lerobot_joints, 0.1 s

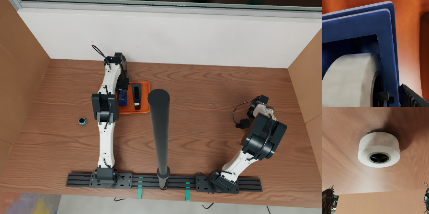R joints -28 109 67 -43 33 -99, 258 -501 76, -20 -51 -84, 94 -35 -1, 85. L joints 0 147 139 -83 -4 2, 493 268 85, 0 8 -100, -3 -100 -8, 54. Camera -107 17 1025, 47 1 -88, 4 -100 1
{"right_j1.pos": -28.2, "right_j2.pos": 108.8, "right_j3.pos": 67.1, "right_j4.pos": -43.2, "right_j5.pos": 33.3, "right_j6.pos": -99.2, "right_grip.pos": 92, "left_j1.pos": -0.5, "left_j2.pos": 147.2, "left_j3.pos": 139.3, "left_j4.pos": -82.6, "left_j5.pos": -4.0, "left_j6.pos": 2.0, "left_grip.pos": 58}

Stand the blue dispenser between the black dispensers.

{"right_j1.pos": -28.2, "right_j2.pos": 108.8, "right_j3.pos": 67.1, "right_j4.pos": -43.2, "right_j5.pos": 33.3, "right_j6.pos": -99.2, "right_grip.pos": 92, "left_j1.pos": -0.6, "left_j2.pos": 150.3, "left_j3.pos": 138.0, "left_j4.pos": -82.6, "left_j5.pos": -3.1, "left_j6.pos": 0.9, "left_grip.pos": 14}
